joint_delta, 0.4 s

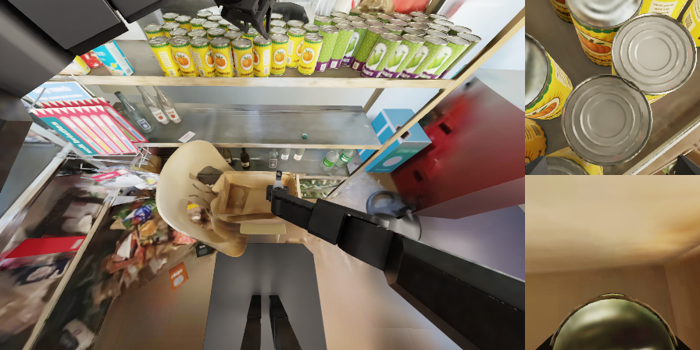R joints -25 5 72 -58 -66 -53 12, 522 -51 -453, 54 -6 -84, -8 -100 2, 53. L joints 91 -23 -79 78 85 19 -66, 718 44 105, 47 -34 -81, -58 -81 0, 64. Torso joints 65. Base. Camera 217 25 246, 49 0 -87, 1 -100 1

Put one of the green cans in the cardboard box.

R500500500499500500500465 L500500500500500500500499
